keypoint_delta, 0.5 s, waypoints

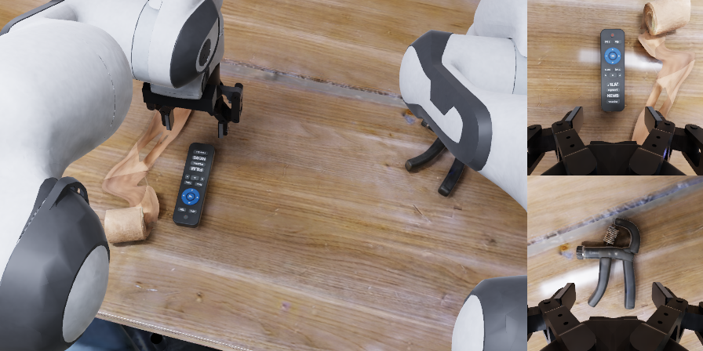R 294 949 519, 0 100 -1, 84 -1 -54, 85. L -101 942 516, -3 98 -18, -99 0 17, 70. Camera 1043, 0 91 42, 100 0 0

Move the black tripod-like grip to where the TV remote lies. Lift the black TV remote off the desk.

R500576495499499500501499501 L501576483504500499496500501
